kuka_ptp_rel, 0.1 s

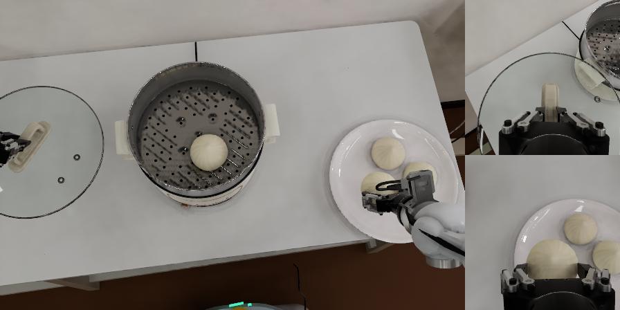R joints 58 24 -132 114 118 -7 27, 439 -335 127, 46 4 -89, 9 -100 0, 77. L joints -84 -42 147 -89 -98 20 31, 551 398 308, 38 -26 -89, -56 -83 0, 18. Camera 188 18 1241, 31 -2 -95, -8 -100 0

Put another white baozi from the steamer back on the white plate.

R: PTP_REL {A1 -0.82, A2 -0.55, A3 -0.26, A4 -0.85, A5 -0.03, A6 0.66, A7 -0.40}
R: GRIP(74.4)
L: GRIP(0.0)
